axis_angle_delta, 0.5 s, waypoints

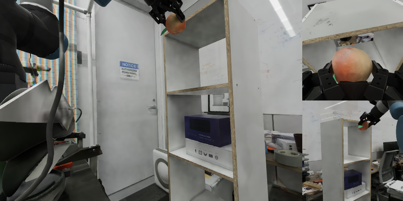R 522 -121 263, 84 0 -54, -10 -98 -15, 67. Camera 146 -461 -56, 58 81 3, 81 -58 -4

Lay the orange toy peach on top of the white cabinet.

position: 6.4 0.0 10.5; rotation: 0.36 0.70 -0.61 0.2; gripper: 2.7
